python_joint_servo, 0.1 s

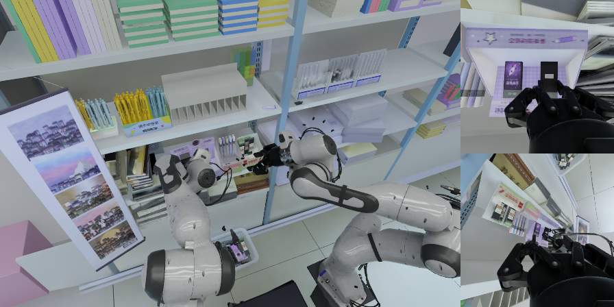R joints 23 -50 10 -152 26 152 -32, 384 -89 188, 60 49 -63, -69 71 -11, 72. L joints 32 -21 -49 -137 52 173 -76, 587 145 88, 84 5 -55, -6 100 0, 44. Camera -306 287 1011, 66 -27 -70, -38 -93 0
right.servo_j([0.406, -0.866, 0.177, -2.654, 0.448, 2.653, -0.558])
right.gripper.move(0.072)
left.servo_j([0.556, -0.368, -0.848, -2.384, 0.915, 3.017, -1.331])
left.gripper.move(0.044)

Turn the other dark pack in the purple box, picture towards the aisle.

right.servo_j([0.451, -0.894, 0.120, -2.630, 0.458, 2.581, -0.635])
left.servo_j([0.532, -0.565, -0.804, -2.480, 0.918, 3.111, -1.402])
left.gripper.move(0.003)
